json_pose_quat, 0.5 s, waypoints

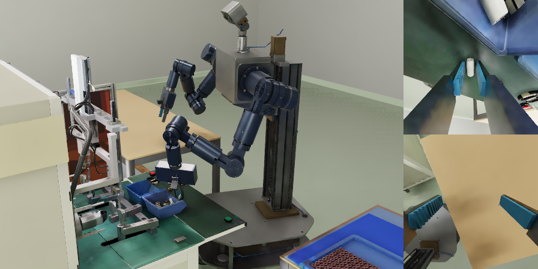R 379 -423 120, 30 2 -95, 0 -100 -2, 92. L 441 314 15, -14 -23 -96, 86 -51 0, 18. Base. Camera 793 2011 917, -24 -91 -34, -97 26 0
{"right": {"position": [0.379, -0.423, 0.120], "rotation": [0.009, -0.988, 0.004, -0.154], "gripper": 0.092}, "left": {"position": [0.441, 0.314, 0.015], "rotation": [0.067, 0.861, 0.490, -0.121], "gripper": 0.018}, "base": [0.000, 0.000, 0.000]}

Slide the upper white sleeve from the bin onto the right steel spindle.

{"left": {"position": [0.442, 0.314, 0.015], "rotation": [0.069, 0.860, 0.491, -0.122], "gripper": 0.012}}
